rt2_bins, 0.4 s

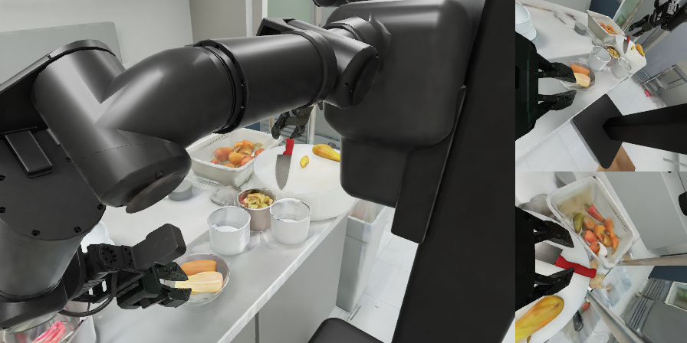R 423 -327 166, 47 -24 -85, -60 -79 -10, 53. L 203 360 145, 4 -69 -72, -80 41 -44, 21. Camera -227 663 685, 54 -69 -48, -79 -61 -1

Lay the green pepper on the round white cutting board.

0 128 129 128 128 127 130 110 128 128 128 128 128 128 199
